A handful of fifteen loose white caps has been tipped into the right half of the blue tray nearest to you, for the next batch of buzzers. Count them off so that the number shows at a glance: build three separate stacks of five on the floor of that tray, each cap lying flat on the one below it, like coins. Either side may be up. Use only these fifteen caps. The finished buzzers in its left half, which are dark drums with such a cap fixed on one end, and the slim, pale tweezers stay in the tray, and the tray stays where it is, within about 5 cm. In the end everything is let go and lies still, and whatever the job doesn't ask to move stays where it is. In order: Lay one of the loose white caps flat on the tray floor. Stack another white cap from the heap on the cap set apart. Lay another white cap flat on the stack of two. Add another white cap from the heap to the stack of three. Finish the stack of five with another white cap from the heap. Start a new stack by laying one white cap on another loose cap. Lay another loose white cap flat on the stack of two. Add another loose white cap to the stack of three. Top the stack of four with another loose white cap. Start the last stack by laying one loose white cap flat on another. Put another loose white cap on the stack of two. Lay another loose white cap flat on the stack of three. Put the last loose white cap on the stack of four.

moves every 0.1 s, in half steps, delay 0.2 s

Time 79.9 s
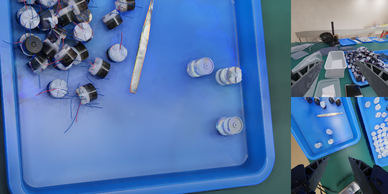C564 R624655288500600500530500595049e660531253 L499632308506526596600502493083e478605170

hold
hold
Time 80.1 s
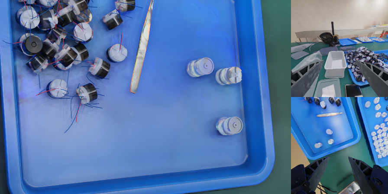C564 R624655288500600500530500595049e660531253 L499632308506526596600502493083e478605170

done
